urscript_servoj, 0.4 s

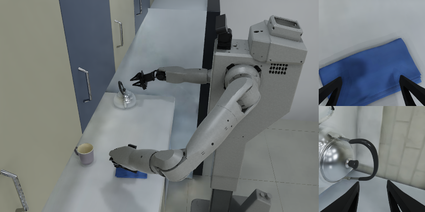R joints 0 -42 1 88 53 8 17, 670 -482 188, 93 10 -35, 34 11 94, 41. L joints 57 52 -90 -82 20 0 56, 528 190 47, -15 -53 -84, -97 26 1, 88. Torso joints -85. Base. Camera 162 1419 1325, 14 -81 -56, -99 -17 0
servoj([0.0043, -0.7313, 0.0129, 1.5355, 0.9183, 0.1432, 0.2988]) # right
rq_move(138) # right
servoj([0.9902, 0.9036, -1.5736, -1.4364, 0.3436, -0.0016, 0.9711]) # left
rq_move(5) # left
set_torso([-0.085])
set_base([0.000, 0.000, 0.0000])

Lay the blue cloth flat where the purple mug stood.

servoj([0.9799, 0.8883, -1.5795, -1.4208, 0.3369, -0.0082, 0.9608]) # left
rq_move(0) # left
set_base([0.000, 0.000, 0.0004])
